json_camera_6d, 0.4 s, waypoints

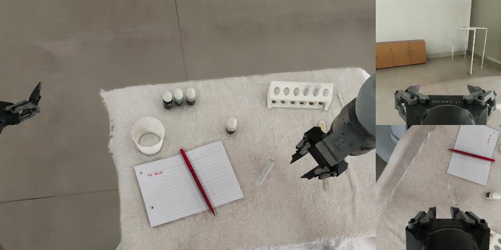R 214 85 924, -25 38 89, -56 -81 19, 30. L -359 -98 1003, 15 -74 65, 99 16 -5, 102. Camera 957, 0 -43 -90
{"right": {"position": [0.214, 0.085, 0.924], "rotation": [-0.787, 0.454, -0.418, -0.563, -0.805, 0.185], "gripper": 0.030}, "left": {"position": [-0.359, -0.098, 1.003], "rotation": [0.064, -0.653, -0.755, 0.987, 0.155, -0.051], "gripper": 0.102}}

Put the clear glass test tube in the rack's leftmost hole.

{"right": {"position": [0.184, 0.048, 0.982], "rotation": [-0.532, 0.541, -0.651, -0.822, -0.513, 0.246], "gripper": 0.030}, "left": {"position": [-0.359, -0.098, 1.003], "rotation": [0.064, -0.653, -0.755, 0.987, 0.155, -0.051], "gripper": 0.102}}
